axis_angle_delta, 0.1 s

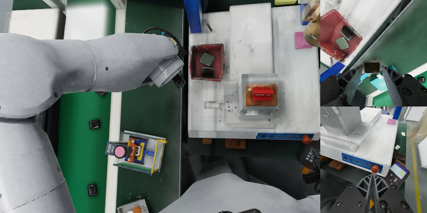R 18 -304 4, 67 -2 -75, -3 -100 0, 0. L 399 16 72, 23 -2 -97, -37 92 -10, 42. Camera 136 -40 829, 20 15 -97, -31 -93 -21

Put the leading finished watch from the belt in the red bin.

right position: 0.2 0.1 0.0; rotation: 0.44 -0.81 0.39 0.4
left position: 0.1 -7.0 -0.7; rotation: -0.05 -0.17 -0.98 6.6; gripper: 0.0
